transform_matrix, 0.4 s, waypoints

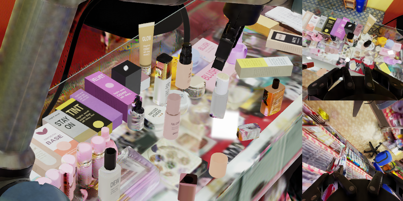R 378 -363 416, 48 2 -88, -2 100 1, 88. L 389 813 145, -19 9 -98, 46 89 0, 46. Camera 35 -363 940, 14 78 -60, 99 -13 6
right matrix: -0.876 -0.016 0.482 0.378 -0.008 1.000 0.020 -0.363 -0.483 0.013 -0.876 0.416; gripper: 0.088
left matrix: -0.866 0.463 -0.186 0.389 0.454 0.886 0.094 0.813 0.208 -0.003 -0.978 0.145; gripper: 0.046

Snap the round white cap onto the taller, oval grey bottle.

left matrix: -0.846 0.502 -0.182 0.395 0.492 0.865 0.102 0.803 0.208 -0.003 -0.978 0.145; gripper: 0.047
